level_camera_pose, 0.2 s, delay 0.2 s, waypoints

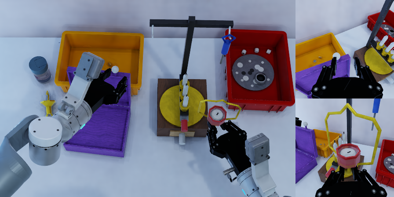R 160 882 373, -42 13 90, 91 1 42, 17. L -78 838 469, 45 44 78, 86 0 -50, 38. Camera 1056, 0 90 44, 100 0 0
R540720343458513590591501542017 L481710367545544578586500450038

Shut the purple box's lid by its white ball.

R540718342451513586587500549000 L476711369544542579588500452037
